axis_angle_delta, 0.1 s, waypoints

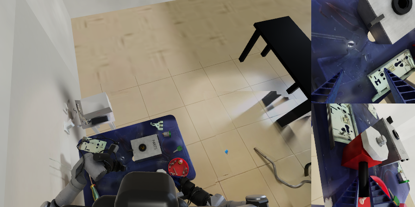R 208 -148 45, 48 77 -42, 71 -6 70, 20. L 270 161 108, 23 -28 -93, -29 -94 20, 83. Camera 73 -40 1272, 46 0 -89, 1 -100 1

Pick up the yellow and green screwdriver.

right position: 0.0 0.0 0.0; rotation: -0.35 0.34 -0.87 0.5; gripper: 0.0
left position: -1.8 2.6 -1.1; rotation: 0.05 0.23 0.97 9.8; gripper: 8.4
